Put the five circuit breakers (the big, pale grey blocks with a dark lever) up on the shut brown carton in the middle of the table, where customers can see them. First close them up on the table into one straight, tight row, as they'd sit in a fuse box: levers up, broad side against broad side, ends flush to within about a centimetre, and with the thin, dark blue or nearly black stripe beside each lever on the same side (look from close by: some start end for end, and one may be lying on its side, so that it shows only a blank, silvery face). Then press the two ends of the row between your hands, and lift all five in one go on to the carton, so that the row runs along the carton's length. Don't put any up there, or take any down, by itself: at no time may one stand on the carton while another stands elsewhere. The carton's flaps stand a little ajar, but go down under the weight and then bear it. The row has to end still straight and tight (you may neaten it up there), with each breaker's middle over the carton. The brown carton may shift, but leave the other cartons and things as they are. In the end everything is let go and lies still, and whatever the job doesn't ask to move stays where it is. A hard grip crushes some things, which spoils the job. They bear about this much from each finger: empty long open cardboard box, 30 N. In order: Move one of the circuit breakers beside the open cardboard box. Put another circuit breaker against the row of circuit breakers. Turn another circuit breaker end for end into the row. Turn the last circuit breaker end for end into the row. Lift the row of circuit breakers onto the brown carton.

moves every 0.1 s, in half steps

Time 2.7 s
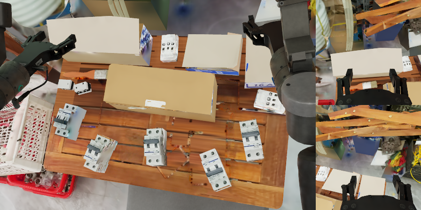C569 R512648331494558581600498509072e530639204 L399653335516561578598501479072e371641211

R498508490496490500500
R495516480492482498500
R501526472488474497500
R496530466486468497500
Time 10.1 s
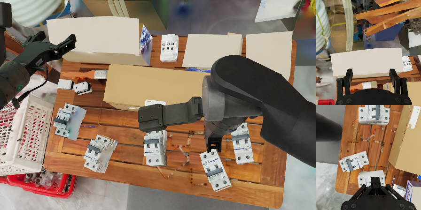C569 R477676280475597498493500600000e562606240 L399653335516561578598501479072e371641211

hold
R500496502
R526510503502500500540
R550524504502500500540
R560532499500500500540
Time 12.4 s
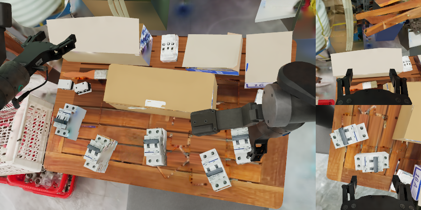C569 R497688281475597500492498600071e569599229 L399653335516561578598501479072e371641211

R488532497
R492526498498498500500
R490528500
R490528498
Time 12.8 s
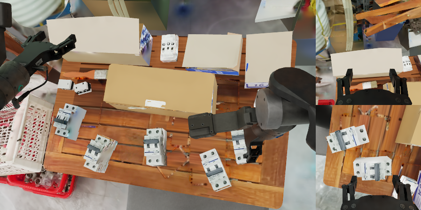C569 R495695280474597499491499600071e567603231 L399653335516561578598501479072e371641211

R492522498
R494516498
R496514498
R496514500
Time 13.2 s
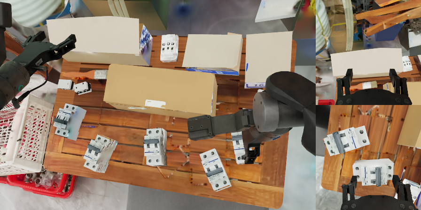C569 R494698280474597498491499600071e566605232 L399653335516561578598501479072e371641211

R496514500
R494514500
R496512498
R496506498
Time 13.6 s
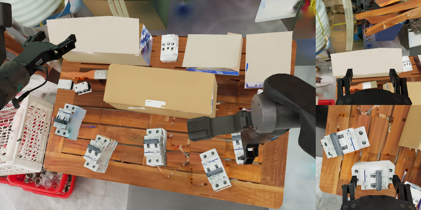C569 R493701280474597498491499600071e565606232 L399653335516561578598501479072e371641211

R498502500
hold
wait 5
R500498500500498500460
R500498500500498500460
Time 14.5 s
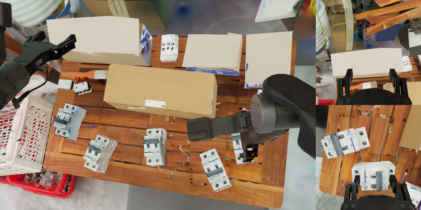C569 R493701280474597498491499600059e565606232 L399653335516561578598501479072e371641211

R500498500500500500460
R500500502502500500460
R500500502500500500460
R500500500500500500460
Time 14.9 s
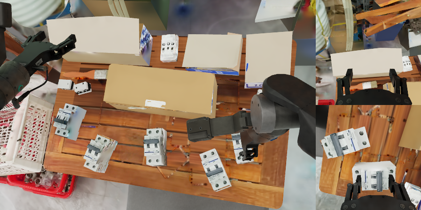C569 R493701280474597498490499600052e565606232 L399653335516561578598501479072e371641211

R500478500
R500458500
R490432502
R484418503
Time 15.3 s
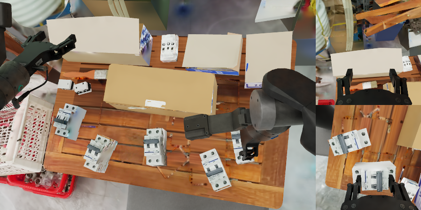C569 R493692279475597498491500600052e566603233 L399653335516561578598501479072e371641211

R464410504502502502490
R448410504
R432434501502500502490
R426458503502502502490
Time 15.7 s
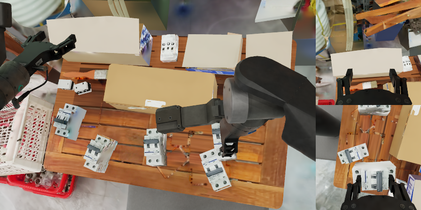C569 R482677280475597499494499600052e564602238 L399653335516561578598501479072e371641211

R432474499
R432488499500502502490
R428498499
R430504499500502500490e454522548
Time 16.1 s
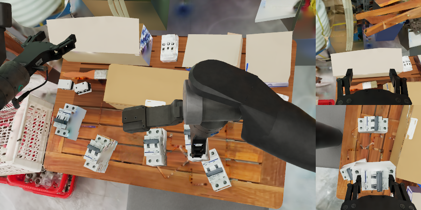C569 R470675279474597499496500600052e558607245 L399653335516561578598501479072e371641211

R434518501502504500490e454524538
R438532501
R444536497
R460542496498502500490
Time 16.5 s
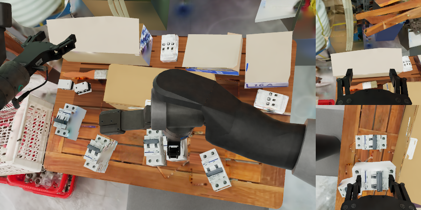C569 R456681280474597501498498600052e547614252 L399653335516561578598501479072e371641211

R476546499
R486542497
R488532497
R490520496
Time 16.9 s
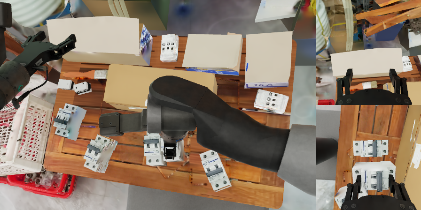C569 R454688280475597501499499600052e544618251 L399653335516561578598501479072e371641211

R494518496
R496518498
R498518498
R496516498
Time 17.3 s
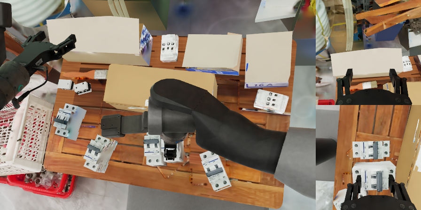C569 R453691280475597501499499600052e543619250 L399653335516561578598501479072e371641211

R496516498
R498516498
R498512498
R498506498
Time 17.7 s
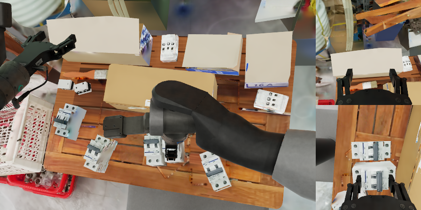C569 R453694280475597501499499600052e542620250 L399653335516561578598501479072e371641211

R498502498
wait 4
R496510498
R494520496
R494524494
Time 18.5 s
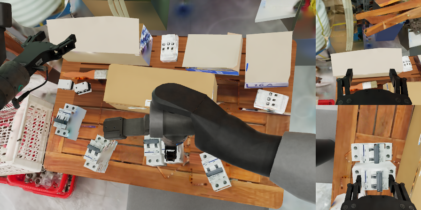C569 R452696280474597501498499600052e541621249 L399653335516561578598501479072e371641211

R494522496
R496516498
R494510498
R490508498
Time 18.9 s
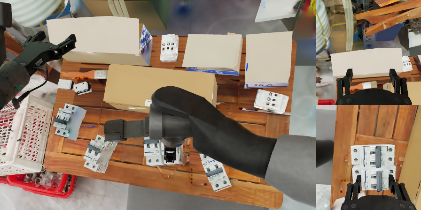C569 R451699279474597501498499600052e540623249 L399653335516561578598501479072e371641211

R490508498
R490506498
R490504498
R494500500
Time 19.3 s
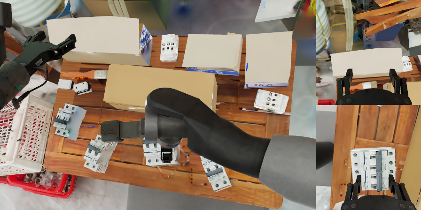C569 R449700279474597501498499600052e538624249 L399653335516561578598501479072e371641211

hold
hold
hold
R500500500500502500521
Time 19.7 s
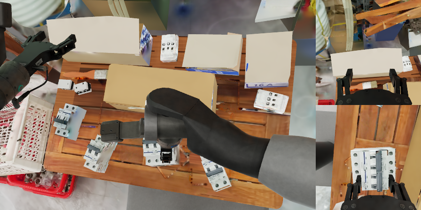C569 R449700279474597501498499600053e538624249 L399653335516561578598501479072e371641211

R500500500500500500521
R500500500500500500518
hold
hold
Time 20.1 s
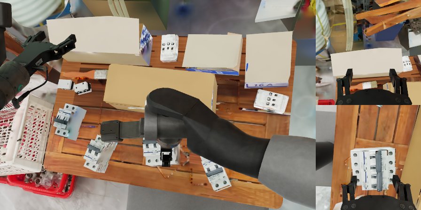C569 R449700279474597501499499600071e538624249 L399653335516561578598501479072e370641211

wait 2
R508476498 L500506490496510500500
R518452497500498498500 L501512478494520502500
R538448492502492496500 L493518470492522504500
R553460488502488492500 L497518468490524504500
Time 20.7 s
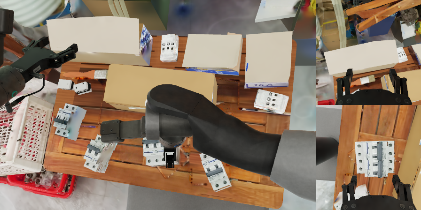C569 R454693278477597500495499600071e543619251 L400656331526564572594500466072e361637211

R553472486500488492500 L495516474492522504500e430464501
R555476485502486490500 L493516476492522506500e428458503
R565480481503484488500 L493520470490524506500
R563482479504484490500 L497520470492524506500
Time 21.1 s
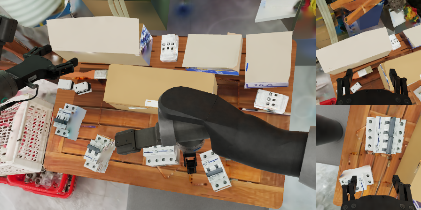C569 R466688274484599499486499599071e551610251 L400658325536569563587500450072e348629211

R563482479502486490500 L495520470492524506500
R567484479501484488500 L497520468490526506500
R565484481504484490500 L497520472492524506500e445444515
R565484479504484490500 L497522470492526508500e445440517
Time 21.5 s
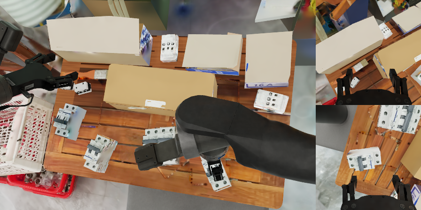C569 R478685271491600499476499597071e558603249 L400661320543573553578500437072e338621213

R567484477503484488500 L494526464490528510500
R551488482502488490500 L495518472492522508500
R545488484502490492500 L495518470494526508500
R547488484504488492500 L498522462492534510500
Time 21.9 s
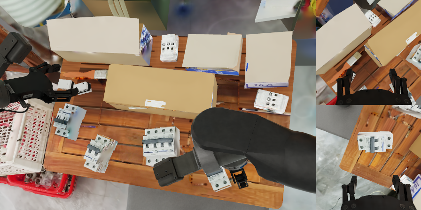C569 R489683267498600500467499594071e564596246 L400665313548578540564500423072e330611216

R530492489502492496500e516466493 L494528456491536514500
R508496494e504478506 L494526458493536512500
R502498504 L496524458495536512500
L496526458495536514500
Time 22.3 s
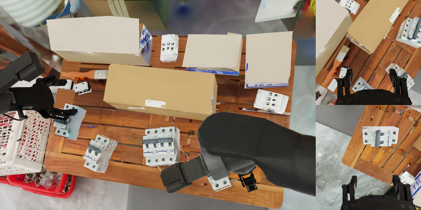C569 R493682265500600501464499593071e566591245 L400671304550584523541500409072e326602221

L498524458495538514500
L496522460497536512500
L496522462497536514500
L498524458497536514500
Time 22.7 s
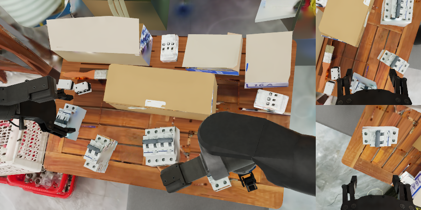C569 R493682265500600501464499593071e566591245 L399676294543590505512500401072e325600226

Re498488508 L502522460499536512500
Re498488510 L502524458501538512500
L504522458501538512500
L504518462501532512500
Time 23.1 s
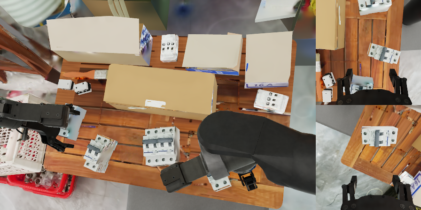C569 R493682266500600501464499593071e565590246 L398681286534594495485500401072e325600229

L505512474500522508500
L503510478500518504500e497488514
L501510480502518504500e497484514
L497508484502516506500
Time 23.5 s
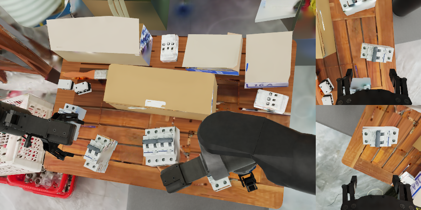C569 R493682265500600501464499593071e565590246 L398684281529595491472500404072e325599231

L501506486502514506500
L504504490500508502500
L504504490500508502500
L501506488500510504500e498490510
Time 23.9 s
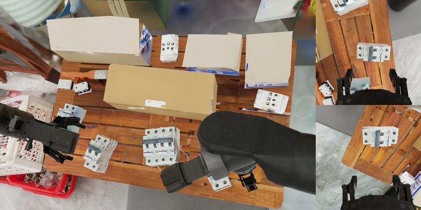C569 R493682266500600501464499593071e565589246 L398685279526596490466500406072e325599232

L503506486500512504500e499488512
Re498490506 L500504490502510502500
Re498490506 L500502496
hold
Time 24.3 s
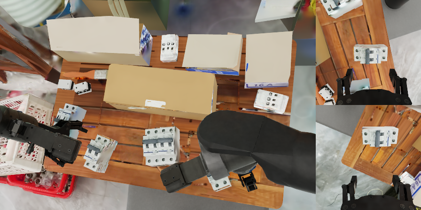C569 R493682266500600501464499593071e565589247 L399686277524596490461500408072e325598233

hold
hold
hold
hold
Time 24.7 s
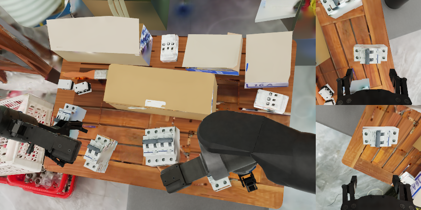C569 R493682265500600501464499593071e565589247 L399686277524596489461500408072e325598233

hold
hold
L508522496
L514540493
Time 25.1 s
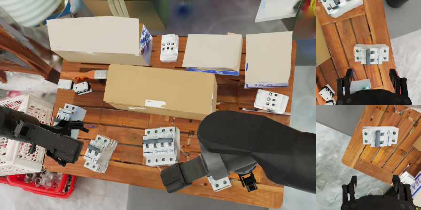C569 R493682266500600501464499593071e565588247 L399688277524597490460501408072e326599233

L514532489
L510528492
L508530496
L510530492
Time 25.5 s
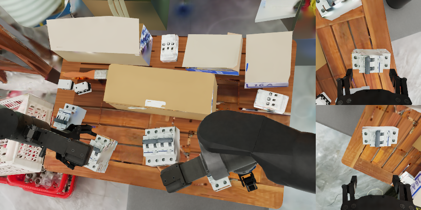C569 R493682266500600501464499593071e565588247 L401694276524597490460500408072e328603234

L508524494e504504510
L506516496e503500512
L502512500
L502514502
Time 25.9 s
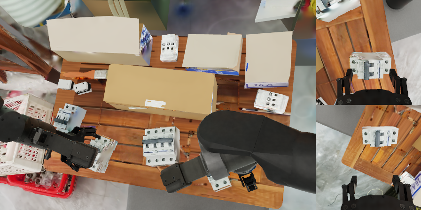C569 R493682266500600501464499593071e565588247 L402698275524597490460500408072e328603235

L506514500
L506514498
L504514496
L502508498
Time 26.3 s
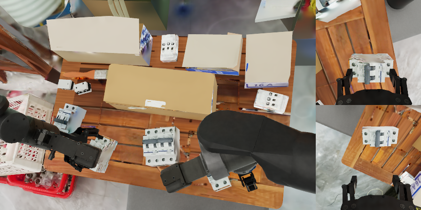C569 R493682266500600501464499593071e565588247 L403700275524597490461500408072e329605235

hold
hold
hold
L502500500500498500460
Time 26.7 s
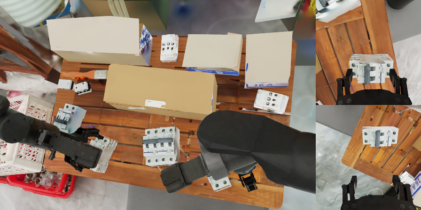C569 R493682266500600501464499593071e565588247 L403700275524597490461500408067e329605235

L502500500500498500460
L502500498500500500460
L502500498500500500460
L502500500500500500460
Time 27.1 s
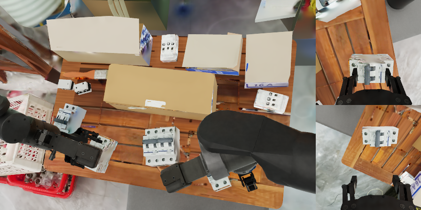C569 R493682266500600501464499593071e565588247 L403701275524597490461500408052e329605235

L500500500500500500460
L504482500500498500490
L508464502500494500490
L530464509500484500490
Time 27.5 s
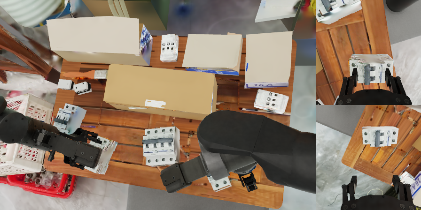C569 R493682266500600501464499593071e565588247 L404697275524597490465499406052e329605235

L549474514502476500490
L567484511502472498490
L565492511502474498490
L548496506500482498490
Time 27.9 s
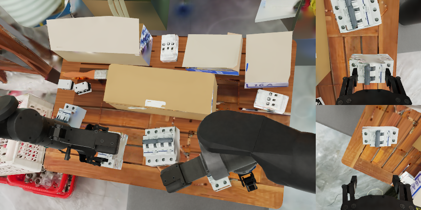C569 R493682266500600501464499593071e565588247 L415694277525597495483500401052e333611237

L538496506500484498490
L534498506500484500490
L532498505500488500490
L526498505502490500490
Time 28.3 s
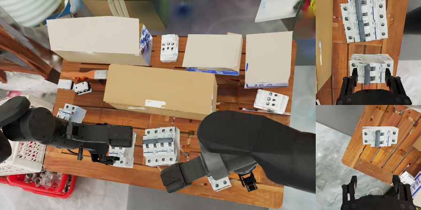C569 R493682266500600501464499593071e565588247 L421694278525597498493499400052e337616238

L516498503502494500490
L514498501500494498490
L514498503500494498490
L516498503500494500490
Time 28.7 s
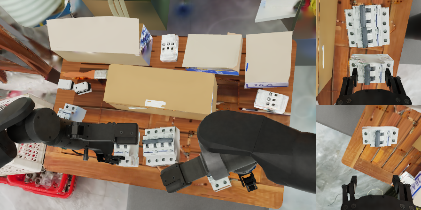C569 R493682266500600501464499593071e565588247 L424694278526597499498499400052e339618239

L514500505500492500490
L514500505500492500490
L508500504
hold
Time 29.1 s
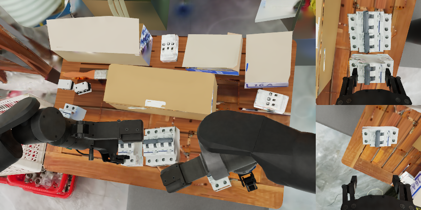C569 R493682266500600501464499593071e565588247 L427694278526597500502499400052e341620239

hold
hold
L502510502
L506518504
L510522500
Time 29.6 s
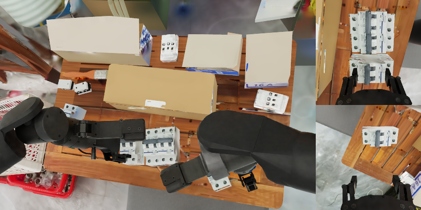C569 R493682266500600501464499593071e565588247 L427696279526597500502500400052e342621239

L510520498
L508516498
L508512498
L510510500
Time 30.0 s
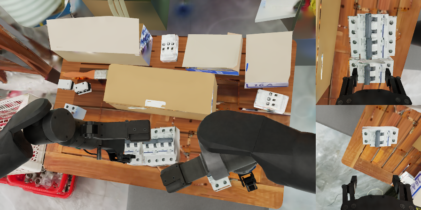C569 R493682266500600501464499593071e565588247 L429699279526597500502499400052e344623239

L512508499
L512504499
L512502501
L508500502
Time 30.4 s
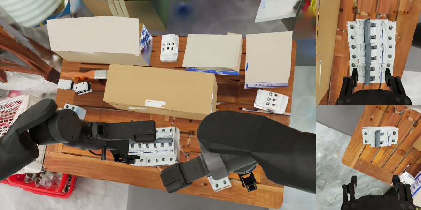C569 R493682266500600501464499593071e565588247 L431700279526597500502499400052e346624240

hold
hold
hold
L502498500502502500522
